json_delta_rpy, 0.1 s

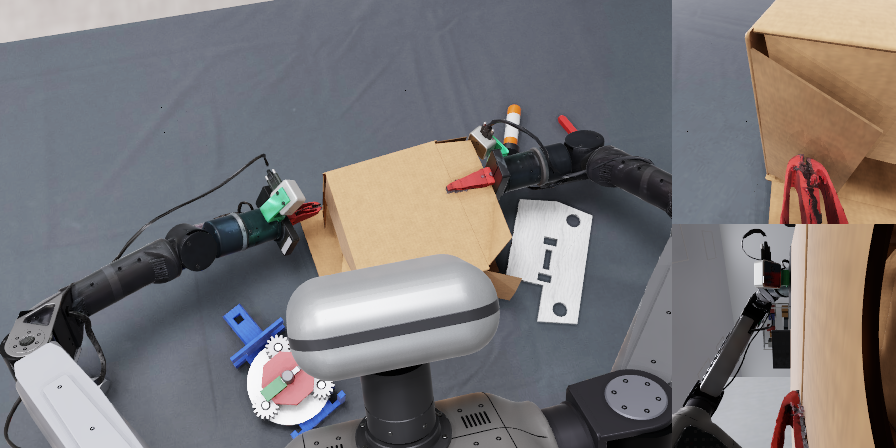R 431 -217 140, -5 100 0, 0 0 -100, 3. L 470 8 85, 26 -88 -40, -96 -29 1, 0. Camera -26 80 1287, 36 -8 -93, -22 -98 0

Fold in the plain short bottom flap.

{"right": {"grip": 0.00}, "left": {"position": {"x": 0.2, "y": 0.8, "z": -0.2}, "rotation": {"roll": -0.1, "pitch": -0.3, "yaw": 0.0}}}
